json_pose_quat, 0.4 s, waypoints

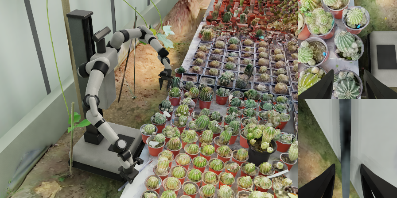R 376 -505 15, -3 1 -100, 94 -34 -3, 35. L 392 82 295, 0 -61 -79, -100 0 0, 42. Camera 846 -1447 1299, -29 77 -56, 94 35 0
{"right": {"position": [0.376, -0.505, 0.015], "rotation": [0.014, -0.817, -0.576, 0.009], "gripper": 0.035}, "left": {"position": [0.392, 0.082, 0.295], "rotation": [0.226, 0.670, -0.669, 0.229], "gripper": 0.042}}

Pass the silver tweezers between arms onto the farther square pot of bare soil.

{"right": {"position": [0.377, -0.504, 0.006], "rotation": [0.016, -0.817, -0.576, 0.008], "gripper": 0.034}, "left": {"position": [0.392, 0.082, 0.294]}}
